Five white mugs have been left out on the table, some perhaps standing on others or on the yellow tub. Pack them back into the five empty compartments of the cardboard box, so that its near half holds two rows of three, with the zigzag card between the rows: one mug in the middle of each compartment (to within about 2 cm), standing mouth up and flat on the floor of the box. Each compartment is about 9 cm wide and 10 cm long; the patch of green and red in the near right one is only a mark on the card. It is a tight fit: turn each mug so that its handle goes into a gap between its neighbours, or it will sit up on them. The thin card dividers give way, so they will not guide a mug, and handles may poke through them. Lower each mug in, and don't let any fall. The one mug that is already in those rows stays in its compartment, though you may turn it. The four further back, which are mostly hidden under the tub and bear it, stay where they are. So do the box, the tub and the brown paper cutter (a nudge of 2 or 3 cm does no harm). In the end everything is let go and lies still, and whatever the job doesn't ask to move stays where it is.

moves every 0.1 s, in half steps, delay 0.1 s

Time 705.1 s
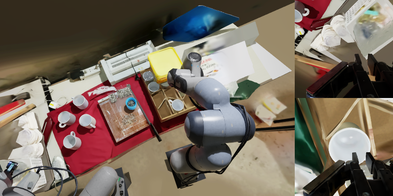C569 R554770375497600502402497479021e559639276 L359688241454587520461500408020e490668174

R339470394498454493500
R342470397498454493500
R347468401500454494500
R349466408500456494500
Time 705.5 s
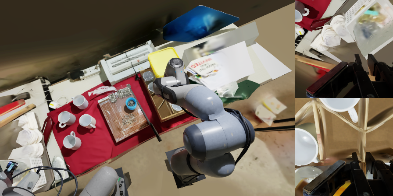C569 R528768363496600500410497457021e556637268 L359688241454587520461500408020e490668174

R350466412500456494500
R349468416500456494500
R347468422500458494500
R343466427500458494500
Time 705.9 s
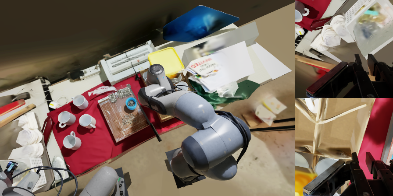C569 R503766352497600500423498437021e553636265 L359688240454587520461500408020e490668174

R341466433500458494500
R337470438500458494500
R336476442498460493500
R335482445498458493500
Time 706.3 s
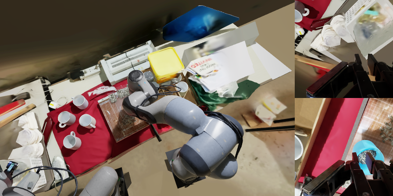C569 R478761342496600501439499421021e549637265 L359688240454587520461500408020e490668174

R335486450498458493500
R335486452499456491500
R336486454501456490500
R335486456501454490500
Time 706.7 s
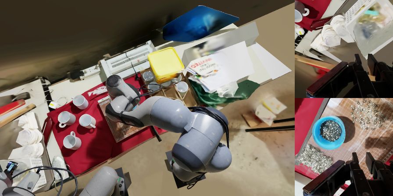C569 R453759333495600499457497410021e540640270 L359688240454587520461500408020e490668174

R335484456503454491500
R335484458503454491500
R333484457503456491500
R331484457505456491500
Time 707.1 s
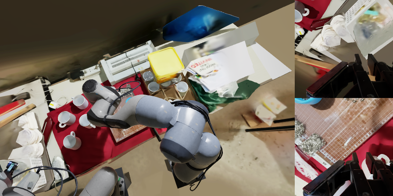C569 R428757325496600498479497402021e529645277 L359688240454587520461500408020e490668174

R329484458505456491500
R332484459507456492500
R335484462507458492500
R366486472507466492500
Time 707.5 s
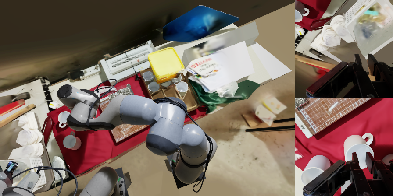C569 R403754317497600497502497400021e516655282 L359688240454587520461500408020e490668174

R394488482507474492500
R436492496507486492500
R469490504508492494500
R489488507508496494500
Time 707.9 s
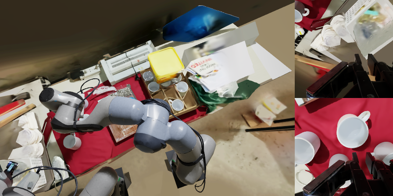C569 R390755315497600496512496401021e506664285 L359688240454587520461500408020e490668174

R501486504511498493500
R506484502511500493500
R506486500509500492500
R503488497508500494500
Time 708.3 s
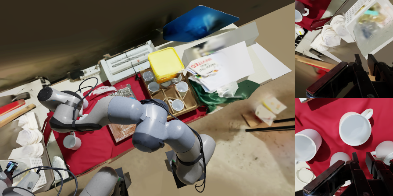C569 R390754316498600497514497401021e505666285 L359688240454587520461500408020e490668174

R502492494506502496500
R501498496
hold
hold
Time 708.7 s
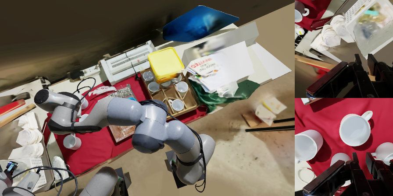C569 R390753315500600500513500401021e504666284 L359688240454587520461500408020e490668174

hold
hold
hold
hold
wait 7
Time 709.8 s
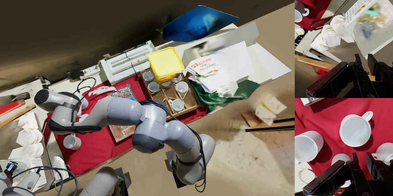C569 R391753315501600500513500401021e504666284 L359688240454587520461500408020e490668174

R508520501
R516540501
R524566504
R530584504
R530582504
R528584503
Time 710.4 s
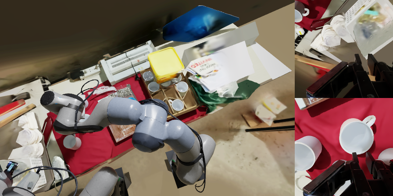C569 R394764316501600499512499401021e505666286 L359688240454587520461500408020e490668174

R522580503
R514562502
R508554501
R502546501
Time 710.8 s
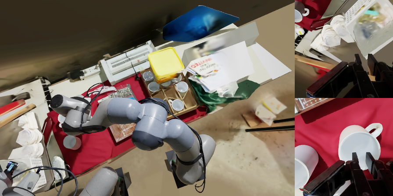C569 R397775316502600499513499401021e505667287 L359688240454587520461500408020e490668174

R499542502
R497538501
R497532503
R497526503
